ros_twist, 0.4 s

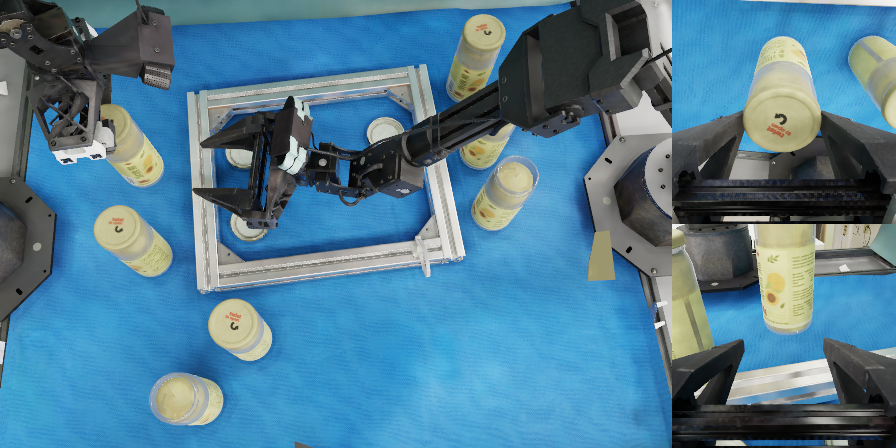R 78 146 76, 15 99 -7, 99 -15 0, 62. L 93 245 178, 2 -1 -100, -99 -11 -2, 54. Camera -255 -12 784, 32 -1 -95, -6 -100 -1

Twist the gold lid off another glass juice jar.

right_twist: {linear: {x: 0.000, y: 0.029, z: 0.004}, angular: {x: 0.06, y: 0.00, z: 0.03}}
right_gripper: {position: 0.063}
left_twist: {linear: {x: 0.007, y: 0.002, z: -0.042}, angular: {x: 0.02, y: 0.06, z: 0.07}}
left_gripper: {position: 0.041}
